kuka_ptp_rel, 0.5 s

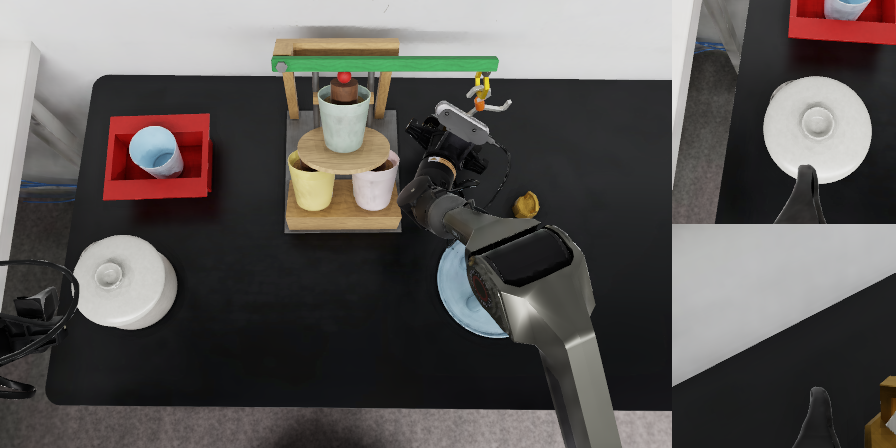R joints 22 151 -88 65 -46 -20, 565 -222 52, 82 -37 -44, -48 -86 -18, 52. L joints 6 51 -45 -2 55 0, 228 314 327, 55 4 -83, 8 -100 0, 57. Camera 149 -6 859, 28 -1 -96, -2 -100 0

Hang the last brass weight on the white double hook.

R: PTP_REL {A1 1.43, A2 -4.69, A3 8.59, A4 -2.00, A5 -1.82, A6 4.12}
R: GRIP(51.9)
L: GRIP(58.2)
